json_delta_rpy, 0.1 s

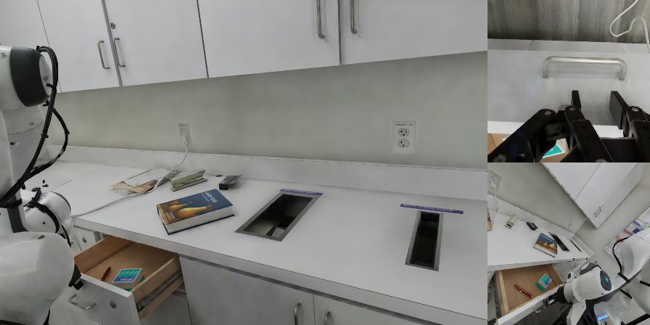R 297 363 -67, 27 -4 -96, 2 100 -4, 36. Camera -144 -560 506, 81 51 -28, 50 -86 -11

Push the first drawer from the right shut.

{"arm": {"position": {"x": 14.4, "y": -0.5, "z": 0.3}, "rotation": {"roll": 0.0, "pitch": -1.2, "yaw": 0.1}}}
